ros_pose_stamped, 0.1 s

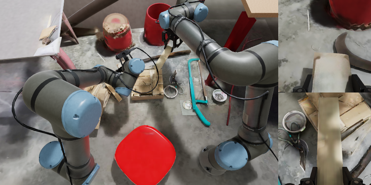R 626 -169 192, -32 19 -93, 50 87 1, 43. L 543 111 112, 56 29 -78, 53 -85 5, 65. Camera -96 3 999, 46 1 -89, 1 -100 -1
right_pose: {position: {x: 0.6257, y: -0.1695, z: 0.1919}, orientation: {x: -0.255, y: -0.948, z: -0.052, w: 0.182}}
right_gripper: {position: 0.0428}
left_pose: {position: {x: 0.5427, y: 0.1105, z: 0.1116}, orientation: {x: -0.904, y: -0.266, z: -0.327, w: 0.066}}
left_gripper: {position: 0.0650}

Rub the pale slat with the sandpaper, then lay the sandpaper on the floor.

right_pose: {position: {x: 0.6256, y: -0.1695, z: 0.1918}, orientation: {x: -0.255, y: -0.948, z: -0.052, w: 0.182}}
right_gripper: {position: 0.0032}
left_pose: {position: {x: 0.5567, y: 0.1880, z: 0.0795}, orientation: {x: -0.855, y: -0.399, z: -0.306, w: 0.128}}
left_gripper: {position: 0.0252}
